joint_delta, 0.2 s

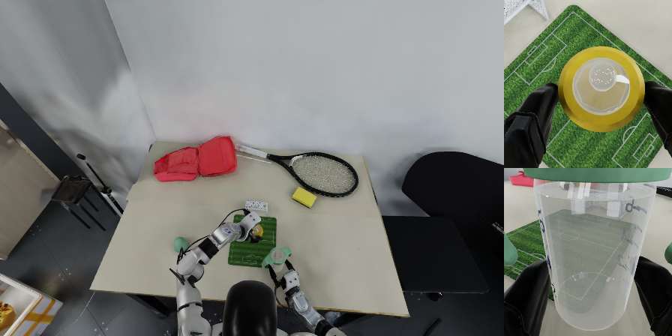R joints -13 -53 48 -6 39 -29 -12, 287 -94 51, 87 49 -6, 49 -87 1, 59. L joints -87 36 -54 25 -64 58 -13, 392 3 98, 41 -51 -76, -76 -65 2, 60. Camera -45 6 1042, 63 2 -78, 6 -100 2

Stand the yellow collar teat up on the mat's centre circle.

R499469503524539471597459 L544482476525536432495459
